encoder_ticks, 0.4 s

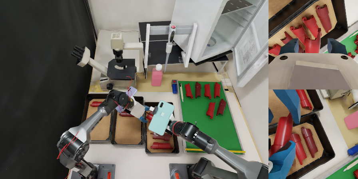R joints 49 59 -46 -16 45 126, 241 -96 145, 54 32 -78, 81 -45 38, 35. L joints -32 93 -78 -20 58 54, 278 -34 150, 17 -48 -86, 80 -44 41, 53. Camera -117 25 1007, 56 2 -83, 1 -100 -2
2605,2717,1524,1869,2554,3483,35,1684,3111,1156,1817,2705,2660,53

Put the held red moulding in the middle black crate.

2605,2717,1524,1869,2554,3483,29,1654,3135,1163,1817,2671,2643,54
